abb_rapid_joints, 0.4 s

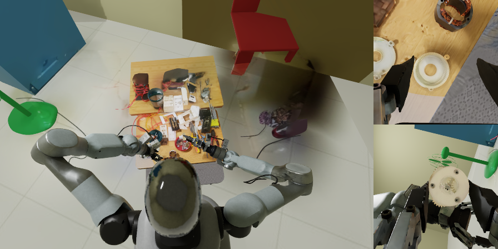R joints -1 26 -73 104 134 0 -46, 438 -39 230, 45 88 15, 26 3 -97, 40. L joints 116 52 -50 -114 -104 14 8, 384 120 77, 8 -42 -90, -81 -56 18, 67. Camera -19 -21 1247, 47 -3 -88, -4 -100 1
T_ROB_R: MoveAbsJ [-1.0,25.9,-73.5,104.0,134.3,0.3,-46.3], vmax, fine, tool0;
T_ROB_R: g_MoveTo 39.8;
T_ROB_L: MoveAbsJ [116.3,52.0,-50.3,-113.8,-104.5,13.8,8.1], vmax, fine, tool0;
T_ROB_L: g_MoveTo 67.4;

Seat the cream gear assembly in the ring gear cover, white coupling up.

T_ROB_R: g_MoveTo 28.7;
T_ROB_L: MoveAbsJ [117.2,41.4,-50.4,-110.9,-104.7,8.6,19.2], vmax, fine, tool0;
T_ROB_L: g_MoveTo 67.7;
